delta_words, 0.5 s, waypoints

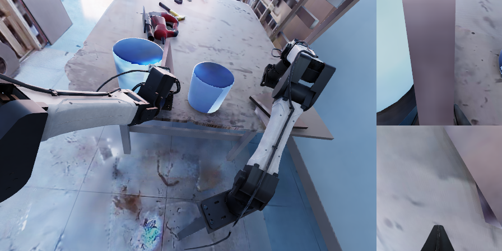R 476 454 684, 8 90 42, -18 43 -89, 0. L -8 435 477, 12 50 86, 99 -10 -8, 24. Camera 507, 17 77 62, 98 -21 0

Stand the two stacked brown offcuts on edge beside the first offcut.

R right 1 down 13 away 1 tipaway 0 L right 2 up 14 near 11 tipaway 1 tipright 1 open 1
